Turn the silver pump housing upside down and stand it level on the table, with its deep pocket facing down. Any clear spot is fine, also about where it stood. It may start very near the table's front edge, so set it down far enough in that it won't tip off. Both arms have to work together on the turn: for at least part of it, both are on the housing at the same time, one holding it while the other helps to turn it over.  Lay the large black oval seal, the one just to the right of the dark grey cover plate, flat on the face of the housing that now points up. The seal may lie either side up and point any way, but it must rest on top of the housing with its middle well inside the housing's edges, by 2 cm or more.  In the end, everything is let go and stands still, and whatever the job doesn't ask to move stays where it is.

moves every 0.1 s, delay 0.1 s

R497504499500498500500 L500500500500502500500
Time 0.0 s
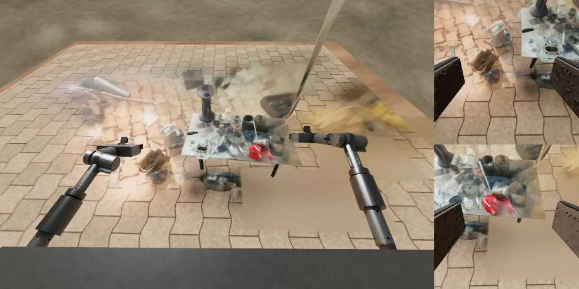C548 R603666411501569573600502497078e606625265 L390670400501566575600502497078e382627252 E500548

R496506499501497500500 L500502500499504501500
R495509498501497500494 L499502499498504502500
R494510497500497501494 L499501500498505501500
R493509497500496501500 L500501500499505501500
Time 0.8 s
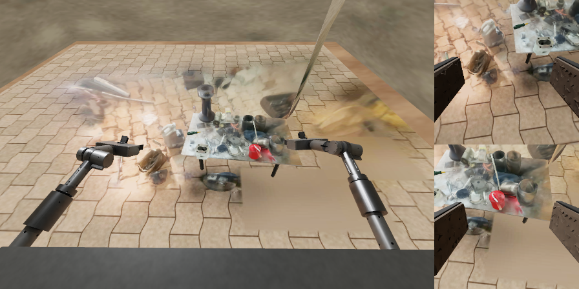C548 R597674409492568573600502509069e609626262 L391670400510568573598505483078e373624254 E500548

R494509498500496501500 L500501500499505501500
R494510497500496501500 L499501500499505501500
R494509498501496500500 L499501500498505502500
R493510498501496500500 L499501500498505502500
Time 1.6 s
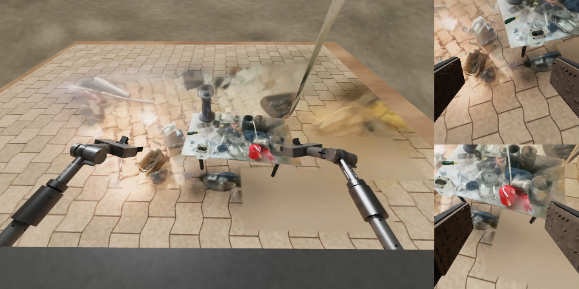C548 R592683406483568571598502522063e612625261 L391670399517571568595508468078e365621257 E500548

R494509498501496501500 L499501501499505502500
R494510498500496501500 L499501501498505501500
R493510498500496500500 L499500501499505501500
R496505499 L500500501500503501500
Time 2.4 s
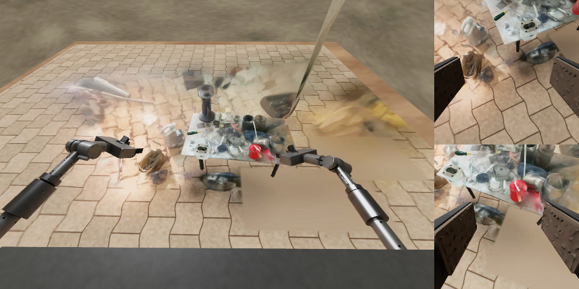C548 R587693403474568568594502533057e616625261 L392671398524574562589510455078e358618261 E500548

R493509498501496500500 L504504498499505501500
R493509499501496501500 L504504498499505501500
R495506500 L502502500499504501500
R495505500500498501494 L504504499499503501500
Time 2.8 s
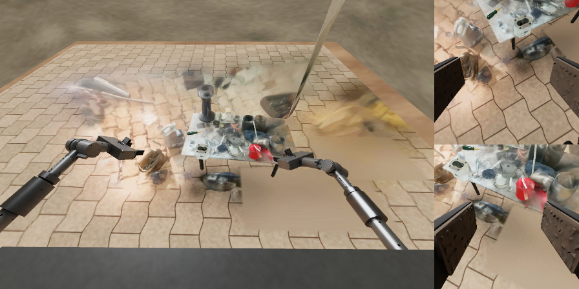C548 R584698401470568567592502539057e617625262 L394673397527576559585510448078e357617262 E500548

R493508498500497500494 L509507497499504501500
R493508499501496500500 L510508496499505501500
R493509499501496501500 L510508496499505501500
R493510498500497501500 L509508496499505501500
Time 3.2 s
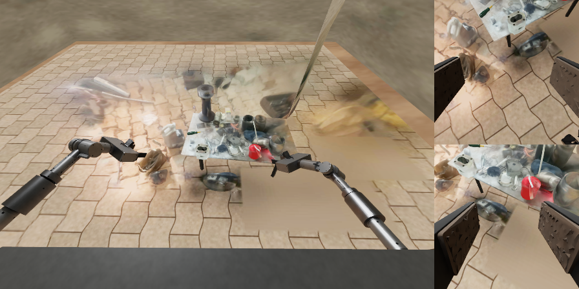C548 R581702400466568565589502545052e617624264 L398676395530578556581511442078e356616263 E500548

R492509498500496500500 L509508496499506501500
R495505500 L506505498500504501500
R495504500500498501495 L507505498500503501500
R494507499500497501495 L510507496499504501500
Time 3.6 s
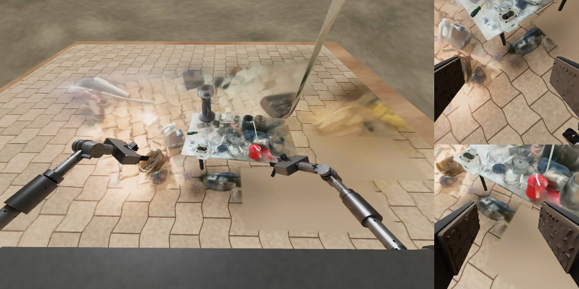C548 R579706399463568563587502549049e616624265 L401679393532579553576512436078e356616264 E500548

R493508499501496501500 L510508495499504501500
R493508499501496500500 L510508496499504501500
R492508499500497501500 L510508496499505501500
R492508499500496501500 L511508496499505501500
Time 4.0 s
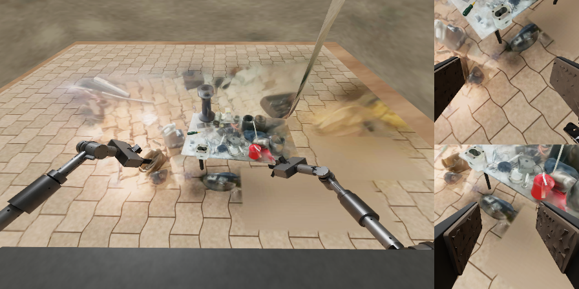C548 R576710398459567561584501555047e615624267 L405682391534580549571512431078e356616265 E500548

R493507499500497500500 L510507496499504501500
R493507499500497500494 L510507496499504501500
R492508499501496501494 L510508496499505501500
R492508499501496501500 L510508496499505501500
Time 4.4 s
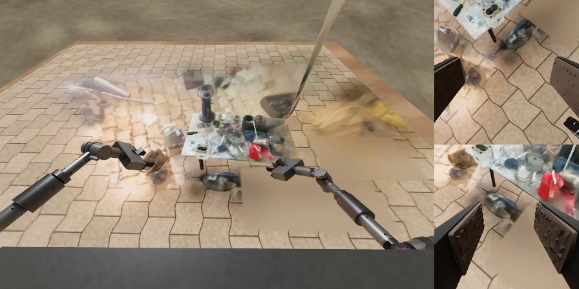C548 R574715397455567559580501560043e613624270 L409685388536582545566512426078e357616267 E500548

R492508499500497501500 L511508496499505501500
R493508499500497500500 L511508496500505501500
R492508499500496500500 L510508496500504501500
R492508499500497501500 L510507496499504501500
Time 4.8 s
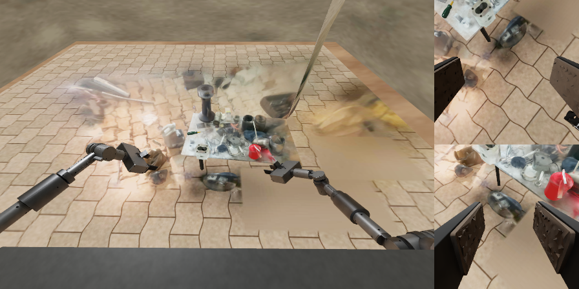C548 R571719395452568556576501565042e611623274 L413689386537583541560512421078e358615269 E500548

R493507500500497501494 L511507497499505501500
R492507499500496501494 L511507497499505501500
R492507499501496501500 L511507496499504501500
R492508499501497500500 L511508496499504501500
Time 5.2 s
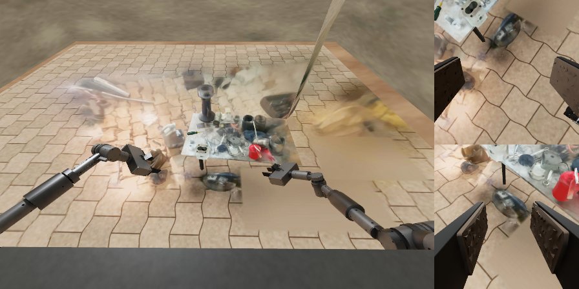C548 R568724394448567553572501569037e608621278 L417692384538585537554512417078e359616271 E500548

R492508499500497500500 L511508496499505501500
R492509499500496501500 L511507496499505501500
R492507500500497501500 L511507497499505501500
R492507499500497501494 L510507497500505500500
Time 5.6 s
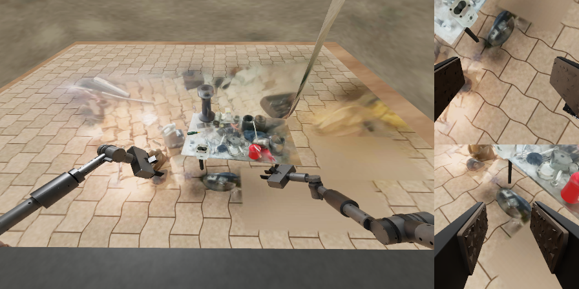C548 R565728392446567550568501573037e605619285 L422696381539586532547511413078e360616272 E500548

R492508499500496500494 L511507496500504501500
R491508500500497501500 L511508495499504501500
R492508499500497501500 L512508496499505501500
R491507500500497501500 L512508497499505501500
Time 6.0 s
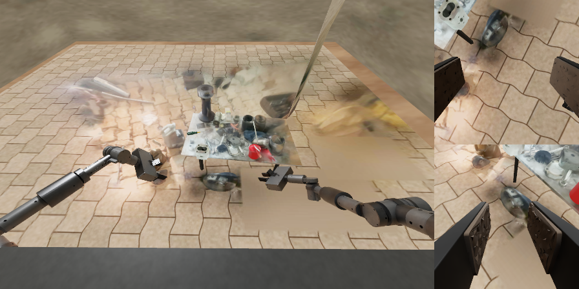C548 R563733390443567546563501577032e603615293 L426699379539587528541511409078e362617274 E500548

R490506502500496501500 L512507496499505501500
R492509500500496500500 L510508497499504501500
R493510499500497500494 L510509497499504500500
R492510498500496501494 L512508497500505500500
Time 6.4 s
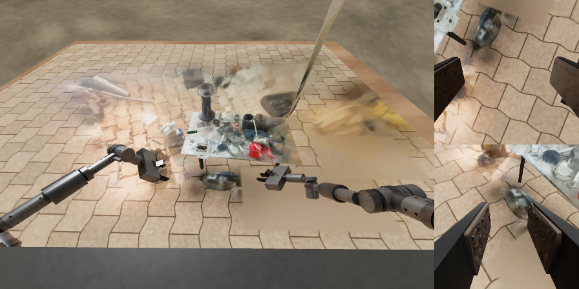C548 R562732391440567543560501580028e604612299 L432698377540589523535509407078e365616277 E500548

R491510499501496501500 L511509496500505501500
R492510499501496500500 L511509496499505501500
R492510498500496500500e498510505 L511509496499505501500
R492510499500496500500 L512508497499505501500
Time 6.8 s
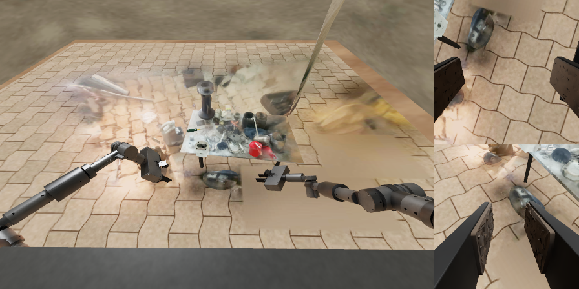C548 R559732390437567540554501584026e603612300 L437697374540590519527508404078e366617279 E500548

R492509500500497500500 L511508497499505501500
R492510498500497501494 L511508497500504501500
R491510498501496501494 L512508497500504501500
R491511498500496500500 L512510496499505501500
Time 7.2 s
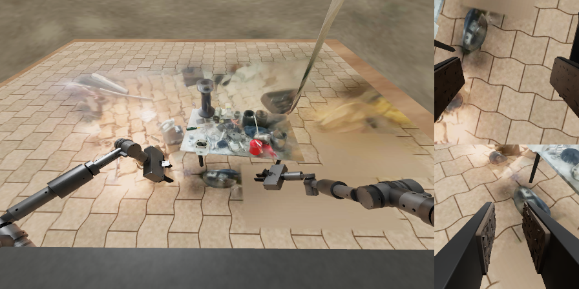C547 R556729394435566536550501587022e603610307 L441693377539591515521507402078e367614287 E500548

R492510499500496500500 L512509496499505501500
R491509499501496501500 L512508496499505500500
R492511498500496501500 L511509497499505500500
R492510499500496500500 L511508497499504501500
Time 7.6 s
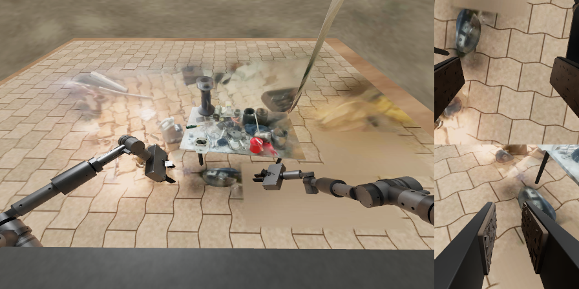C548 R552728388432566532543501590021e601609304 L443691370539592510513505401078e368614285 E500548

R492509500500496500494 L512508497500505501500
R491510498500496500494 L512508497500505501500
R492511498500497500500e499517498 L511509496499505501500
R491510498500496501500e499517498 L512508496499505500500
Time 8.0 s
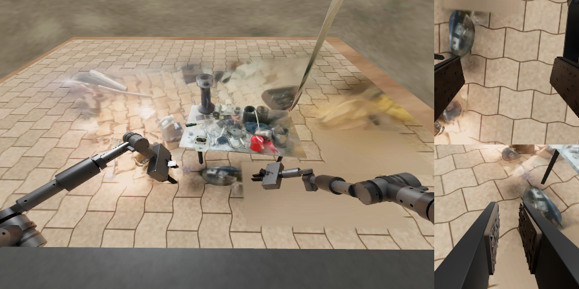C548 R551729386431567527537501593016e602610304 L448690366537593506506504400078e371615286 E500548

R491511497500496501500 L512508497499504500500
R492511499501496500500 L512509497499504501500
R492509499501496500500 L512508497500505501500
R492509498500497500494 L512508497500504500500
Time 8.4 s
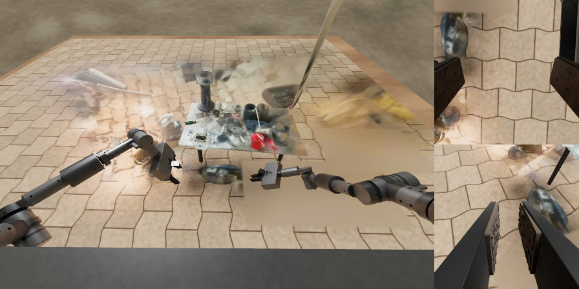C548 R551726383429566524532501595016e604610303 L456687364536593502499502400078e375614289 E500548

R491510498500496501494 L512509496499503500500
R491510498500496501500 L512509496499503500500
R492511498500496500500 L512509497500503500500
R491510498500496500500 L512508496500503500500
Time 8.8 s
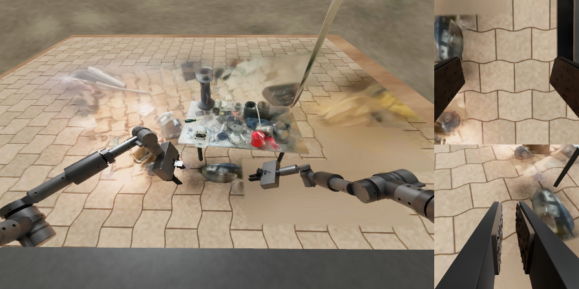C548 R548723387427566519525501597011e604608310 L460683366535594499496501400078e379612294 E500548

R491511499500496500500 L513508496500503500500
R492510499500496500500 L512508497500503501500
R492510498500496501500 L512509497
R492510498501496501500e500517499 L512508497
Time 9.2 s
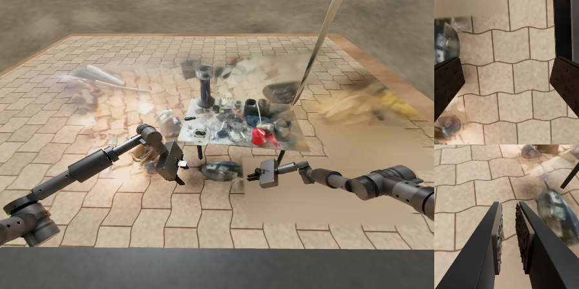C548 R545723382426566515521501598011e602608306 L464682360534594497490500400078e379613293 E500548

R492511498501497500500 L512509496
R492510498500497500500 L512508496500501499500
R491510498500496500500 L512508496
R492510499500496500500 L512508497
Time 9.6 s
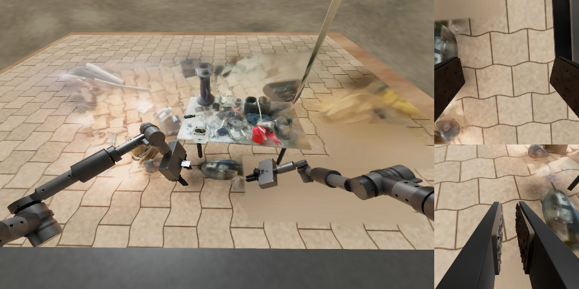C548 R540720382426566510514500599011e599606309 L466678359534594497490500400078e379612294 E500548

R493509499500497501500 L511508497
R494506499 L508505499
R494505499500498500489 L507505499
R493505500500497500489e496505506 L508505498
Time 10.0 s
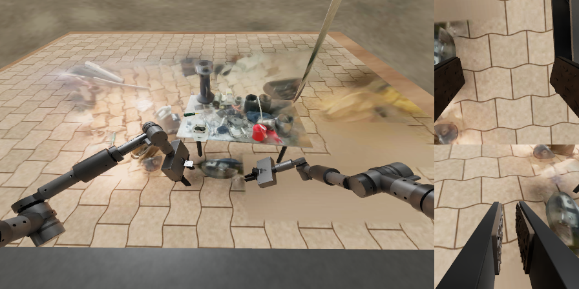C548 R535722382425566509512500599000e594609310 L466679359534594496489500401078e377616298 E500548

R494506500500497500500 L508505498
R495505499 L507504499
R495504500500498501500 L507504499
R495503500 L506503499
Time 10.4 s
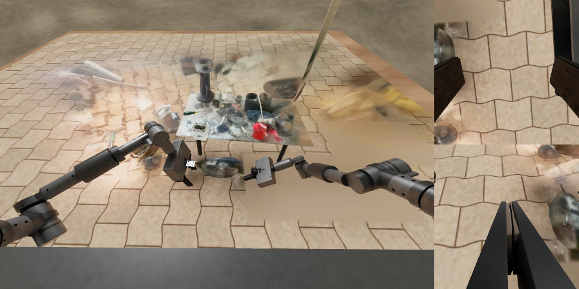C548 R537719378425566506508501600000e597605309 L472675355534594496489500401078e382614296 E500548

R495504500501499500500e494503502 L506504500e505504502
R495503500501498500500 L506502500
R495502501 L506502500
R496503500 L505503500
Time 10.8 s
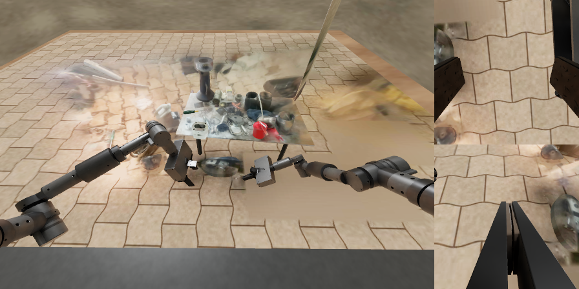C548 R536715379425566504505500600000e596601311 L473672354534594496489500401078e382611295 E500548

R496502500500499500500 L505502500
R496503500e496509499 L505502499
R497502501500499501500 L504502500
R496502500 L504502500
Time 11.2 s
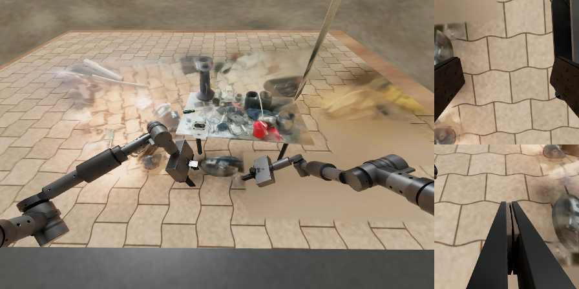C548 R533711377425566503503500600000e593597310 L472667352534594496489500401078e381607294 E500548

R496503500500499500500 L505502500
R496502500 L505502500
R496502500499498501500e496509499 L505502500
R496503500 L505502500
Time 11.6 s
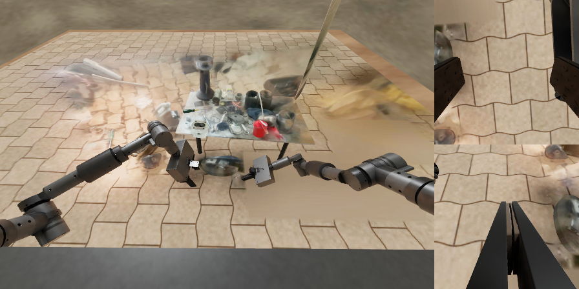C547 R534713384425566501501500600000e594599318 L475668359534594497490500400078e383610301 E500548

R496503500 L504502500
R496500501 L503501501
R497499501 L503500501
R498500501 L502500502
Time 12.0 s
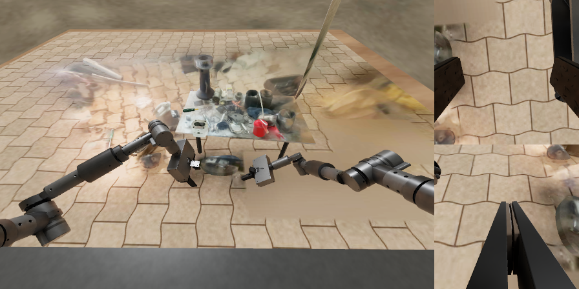C547 R533712384425566500501500600000e593599318 L475667359534594496490500400078e383609301 E500548

R497500501 L502500502
R497499501 L502500501
hold
hold
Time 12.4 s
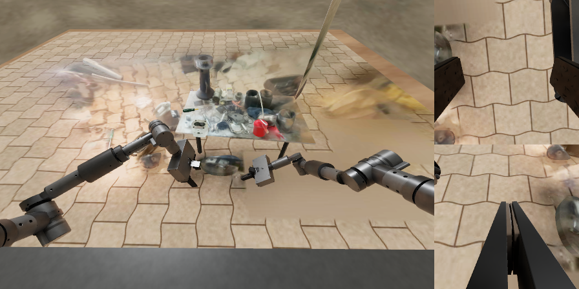C547 R533711384425566500501500600000e593599318 L476667359534594496490500401078e384609301 E500548

hold
R501500501500499499500e501501500
R503498505e503502499
R506495509500500498500e508504497
R508493512500501497500e513507495
R511490514500501496500e521509492
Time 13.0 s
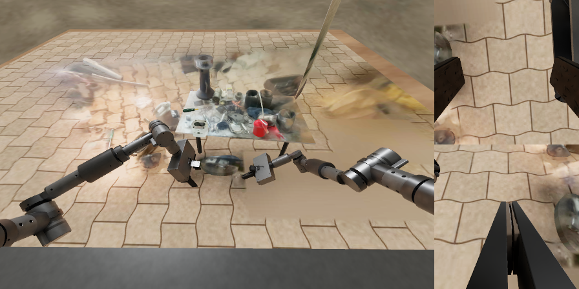C547 R534709388427568500501500600000e595600317 L476667359534594496490500401078e384609301 E500548

R513489512499501494500e525510491
R515488510499500493500e523509491
R513486507500500493500e522508491
R511485502499501492500e524509488
